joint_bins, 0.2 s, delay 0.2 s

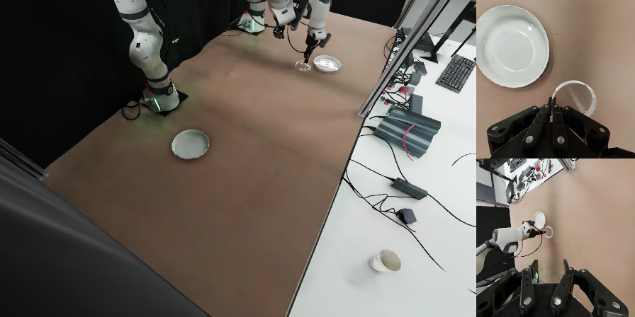R joints 32 -3 -2 -117 42 127 7, 479 -126 378, -1 61 -79, 1 -79 -61, 60. L joints -16 28 -12 -117 10 145 -35, 533 251 50, 1 0 -100, 0 -100 0, 4. Camera 837 -1133 863, -28 48 -83, 85 52 1

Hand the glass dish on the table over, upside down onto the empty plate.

128 128 128 128 128 128 128 174 149 120 102 120 67 138 174 0
